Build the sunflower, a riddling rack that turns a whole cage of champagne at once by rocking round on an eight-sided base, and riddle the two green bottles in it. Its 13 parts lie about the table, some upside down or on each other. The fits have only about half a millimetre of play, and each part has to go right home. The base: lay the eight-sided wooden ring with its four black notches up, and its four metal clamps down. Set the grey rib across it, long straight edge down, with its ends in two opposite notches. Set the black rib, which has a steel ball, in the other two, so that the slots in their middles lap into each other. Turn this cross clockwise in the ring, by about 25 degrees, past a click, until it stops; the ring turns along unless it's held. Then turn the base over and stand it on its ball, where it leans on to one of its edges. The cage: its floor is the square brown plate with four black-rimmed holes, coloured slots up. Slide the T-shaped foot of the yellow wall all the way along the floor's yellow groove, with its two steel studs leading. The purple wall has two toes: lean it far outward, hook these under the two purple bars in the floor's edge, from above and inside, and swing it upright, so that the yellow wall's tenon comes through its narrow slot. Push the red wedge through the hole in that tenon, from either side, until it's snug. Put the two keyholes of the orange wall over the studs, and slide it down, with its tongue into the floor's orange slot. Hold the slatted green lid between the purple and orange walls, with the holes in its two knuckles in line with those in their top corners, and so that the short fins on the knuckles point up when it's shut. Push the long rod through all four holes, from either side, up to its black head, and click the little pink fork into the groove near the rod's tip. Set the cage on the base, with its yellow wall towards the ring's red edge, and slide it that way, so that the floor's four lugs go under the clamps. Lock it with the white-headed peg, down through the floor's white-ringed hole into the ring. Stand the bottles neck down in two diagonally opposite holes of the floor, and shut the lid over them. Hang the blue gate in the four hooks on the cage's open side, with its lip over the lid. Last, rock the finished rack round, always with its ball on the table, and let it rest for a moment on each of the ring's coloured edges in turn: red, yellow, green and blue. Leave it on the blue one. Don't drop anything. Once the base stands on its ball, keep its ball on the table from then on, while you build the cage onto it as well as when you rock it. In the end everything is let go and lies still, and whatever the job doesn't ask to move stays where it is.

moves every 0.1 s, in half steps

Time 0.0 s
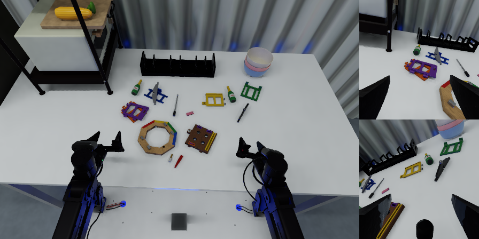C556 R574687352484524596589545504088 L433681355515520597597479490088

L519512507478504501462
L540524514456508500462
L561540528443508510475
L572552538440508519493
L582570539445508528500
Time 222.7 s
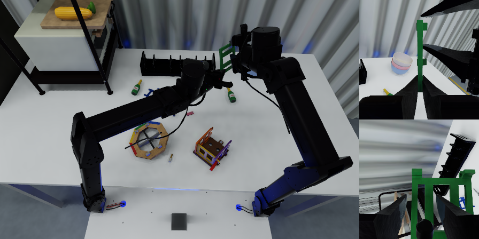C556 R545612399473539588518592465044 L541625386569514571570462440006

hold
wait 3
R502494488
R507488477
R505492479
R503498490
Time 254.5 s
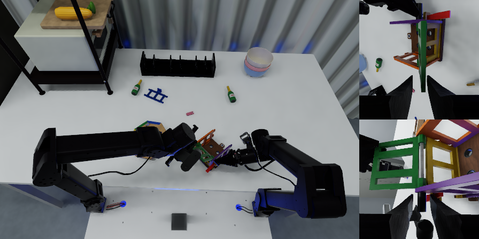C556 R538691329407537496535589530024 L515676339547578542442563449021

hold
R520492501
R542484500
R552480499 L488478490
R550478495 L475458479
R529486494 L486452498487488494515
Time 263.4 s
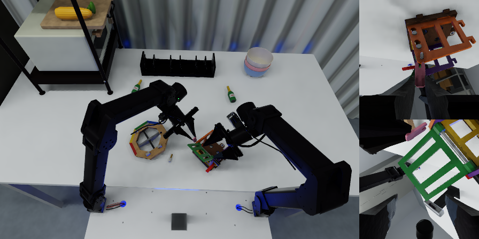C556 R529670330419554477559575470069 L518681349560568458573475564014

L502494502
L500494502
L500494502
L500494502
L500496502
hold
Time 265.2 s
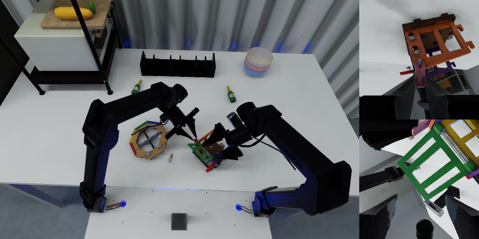C556 R529670330419554477559575470069 L519684350561568459572474564014

L505520503
L505518503
L503516504
L500516502
L500512500
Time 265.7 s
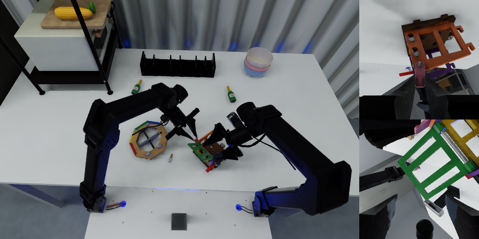C556 R529670330419554477559575470069 L520685350561568459572473564014

L500510500
L500510500
L500508500
L498506500
L498504500
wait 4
R521504519513510494500 L500500500498500500514
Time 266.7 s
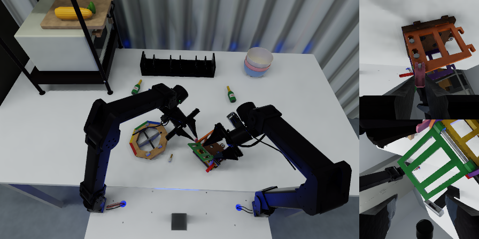C556 R529670330419554478559575470069 L520686350561568459572473564015

R540508539527520490500 L500500500498500500513
R578510568546538479500 L498498498500500500511
R607510584554550470500 L502488498
R629504587557560464500 L496478503
R637498580555562460500 L491470507
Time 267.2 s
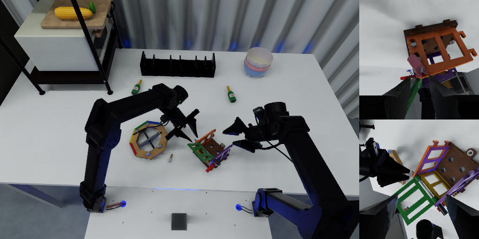C556 R551671346433569528565573478069 L519687351560569459573475564026

R645486566551564458500 L480454515504506497500
R651478555549566459500 L474442518508510499500
R654470535545568459500 L497448505529530502506
R654462521542570458500 L522462487546548508506
R653452498539570458500 L544470468560564510494
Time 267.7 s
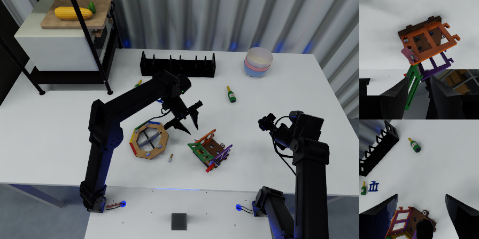C556 R586664354486563577572560465069 L519677353550579464584465541030

R653444484537572458500 L549474461564570509491
R646440461535572459500 L547488463566574509494
R638436446535574459500 L548500465566574511500
R619436431531570461500 L552522466568576511500
R604436425527566466500 L556536468568576509500
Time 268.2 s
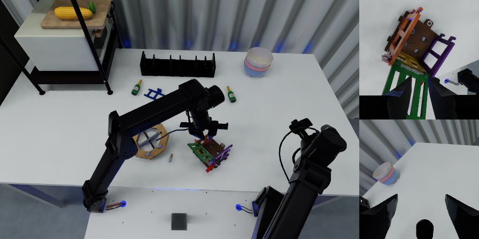C556 R617651343548536580562550440069 L531677343527596488591471469023

R572450435521550475500 L562546469566574507500
R548464451516536482500 L565548471566572507500
R525482474509518491500 L555534476553558505500
R512492488505508495500 L546520481543544502500
R504496497 L526506496524522499500
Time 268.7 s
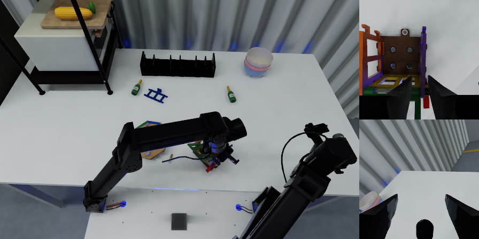C556 R625645335567524570554549431069 L542687336521596516566498425023

L514498502510508497500
L508494503
L507494503
L508492501
L506494501
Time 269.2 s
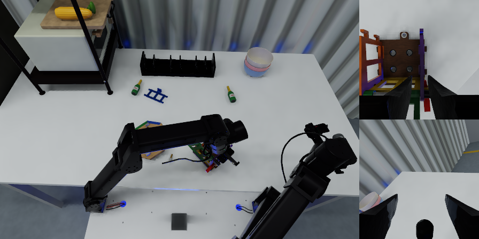C556 R625645335567523570554549432069 L543687336522596518565500424023

L506494501
L504496499
hold
hold
hold
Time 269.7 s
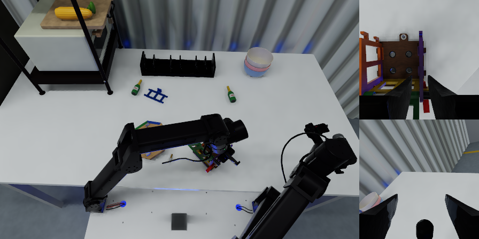C556 R625645335567523570554549432069 L543687336522596518565499424023

hold
hold
L504516501
L509528505
L509530505
L507528505
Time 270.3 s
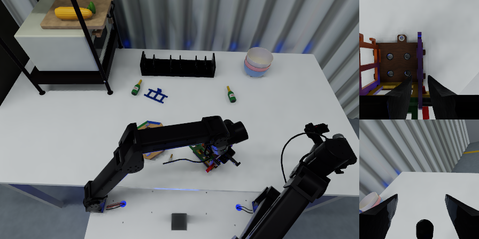C556 R625645335567523570554549432069 L544690337523596518565499424023

L505522505
L505522503
L505518503
L505518503
L505518503
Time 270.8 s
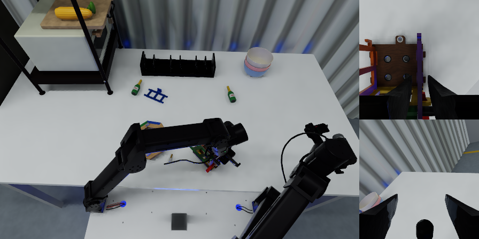C556 R625645335567523570554549432069 L546694337523596518565499424023

L503520504
L502518502
L500510502
L500506502
L500504500
L500504500
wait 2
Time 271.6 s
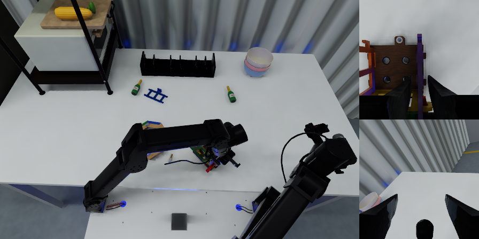C556 R625645335567523570554549432069 L546696338523596518565499424023

hold
L500502500502500500477
L500502500502500500477
L500500500502500500489
hold
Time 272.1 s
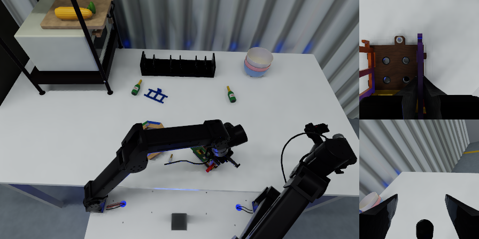C556 R625645335567523570554549432069 L546697338523596518565499424005

hold
hold
hold
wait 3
R491502525491488495500 L495476505
R483506551482474488500 L491454507
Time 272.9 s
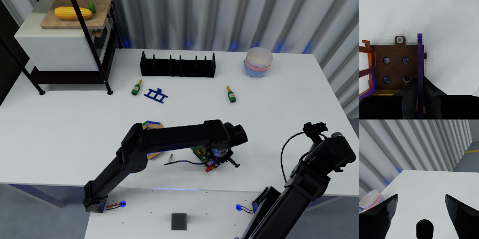C556 R624646338564525573558547433069 L546696338522596518565499424005

R462510590468452476500 L471436520498502498496
R446510615463436467500 L453428537
R425514626464428459500 L430424550499504494495
R414518621468426456500 L419426554501506494495
R403520611473428455500 L413430545501508492495
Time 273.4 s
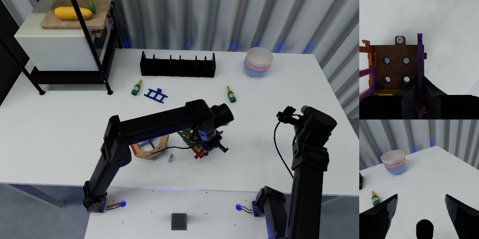C556 R608652364528537588593512465069 L532681347526595517563496423006

R395524602478428457500 L413432539503508490495
R383530589484430456500 L407438531503510490495
R376532582488430457500 L407440527504510487495
R370536569492430459500 L402450520506510485495
R369536561494432460500 L401456514508510485495
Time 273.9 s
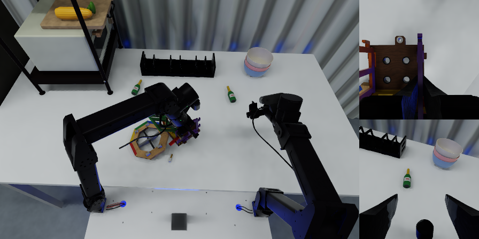C556 R580662384491547588596480521069 L508670353533593517560493420006

R363540548496432460500 L400472506510510484495
R360544538499434462500 L399482500512512484495
R358548524503434465500 L400498490514512484495
R359550514505436467500 L405508483518512483495
R359552502508436469500 L414520476520514483495
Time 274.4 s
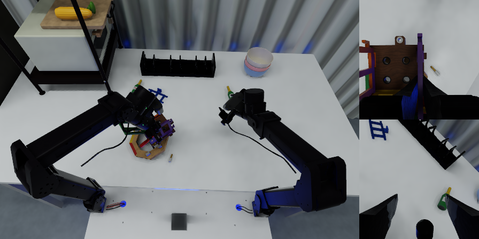C556 R548675390462556574564458565069 L481672351541589522555495417006

R360554494508436471500 L422526475522514483495
R362558481508436473500 L455528484518512485495
R363560471510436472500 L483528494514510488495
R367564458512436474500 L511524507512508488495
R370566452513438476500 L520522511509504491495
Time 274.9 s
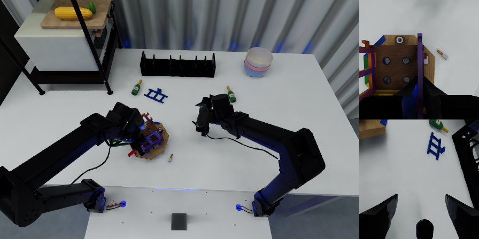C556 R517690383443562553515444582069 L471683347546585526551499414006

R381564444511440480500 L520504513507504491495
R389560441512444482500 L514490510507502493495
R418546451510456486500 L509484507505502493495
R440534462507468491500 L509484507505502493495
R469518482503484495500 L509484505505502493495
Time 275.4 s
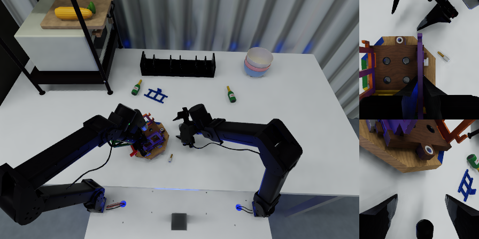C556 R497701372435566536480439577069 L472684348547584527550500414006

R485510492500492500500 L509484505505502493495
R495504497 L509486505503502493495
R495506497 L507492503
R497508496 L504494501
R497508496
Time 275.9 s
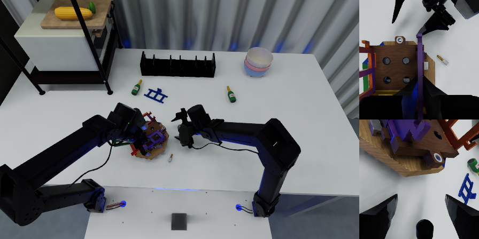C556 R496701372434566536479438576069 L473683348549583528550499413006

R497506496
hold
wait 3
L500506500
L498512500502498502495
L500516502
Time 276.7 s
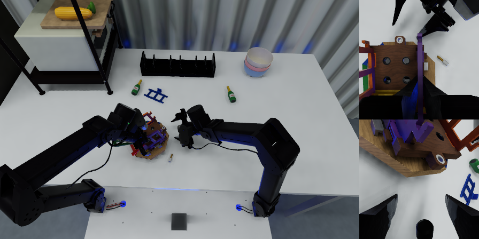C556 R496702372434566535479439576069 L474683348550582528549500413006

L501518504
L501512504
L498508502
L498506500
L498506500
L498506500
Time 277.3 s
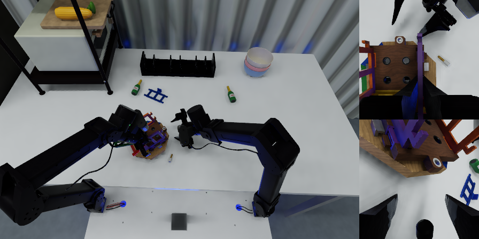C556 R496702371434566535479439576069 L474685349549582529550501413006

L498504500
L498504500
hold
hold
hold
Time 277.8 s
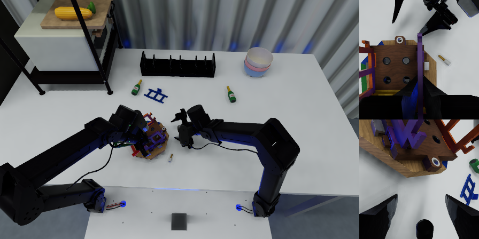C556 R496702371434566535479439576069 L474685349549582529550501414006

hold
L502504502
L502508502
L502506500
hold
hold
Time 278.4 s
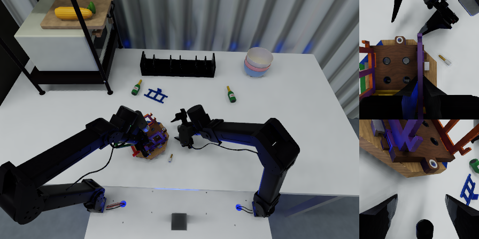C556 R496702371434566535479439576069 L474686349548583529550501414005

hold
L496502499
L491504495
L487506492
L484506490
L484506490
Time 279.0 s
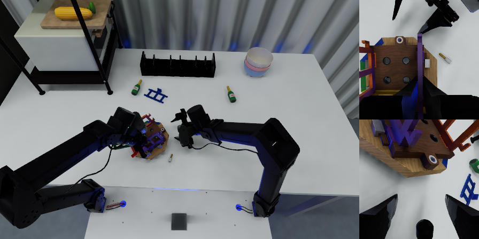C556 R496702371434566535479439576069 L473687348549582530551501414005

L484508490
L482510488
L480512487
L484512488495500505496
L486512490495500507496
